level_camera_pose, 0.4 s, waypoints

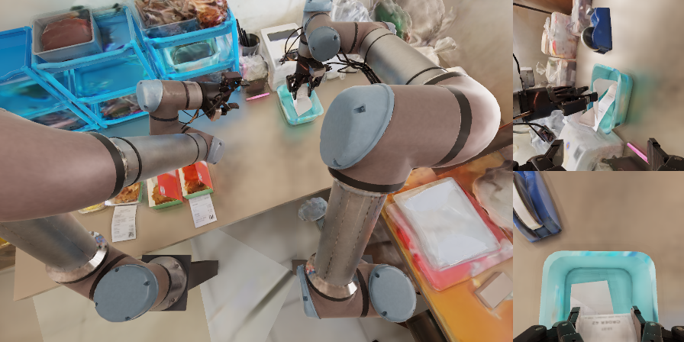R 190 673 593, 4 99 -16, -96 -1 -27, 56. L -38 574 505, 74 49 46, -41 87 -26, 87. Camera 777, 1 93 37, 100 -2 0
R548668398504599484404499473056 L491643376574549546459587474087

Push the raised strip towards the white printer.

R550671392508596472404500473017 L491643376574549546459587474088
